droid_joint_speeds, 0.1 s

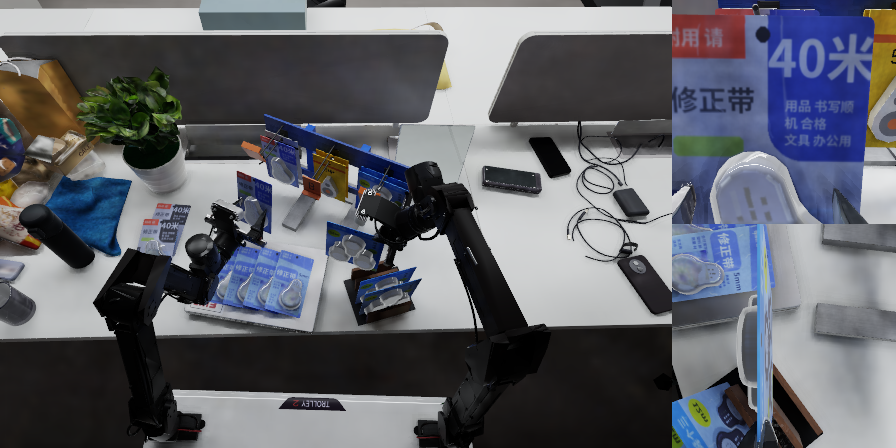R joints 16 96 100 -72 -26 -53, 347 -133 231, 17 51 -84, 95 -30 1, 2. L joints -10 113 41 76 14 1, 480 169 137, 91 -42 2, -42 -91 0, 69. Camera -103 -48 987, 54 0 -84, 3 -100 1

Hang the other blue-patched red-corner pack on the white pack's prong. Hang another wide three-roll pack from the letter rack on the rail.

[0.02, -0.02, -0.04, 0.07, 0.04, 0.16, 1.00, -0.03, 0.16, 0.18, 0.01, -0.04, -0.01, 0.68]
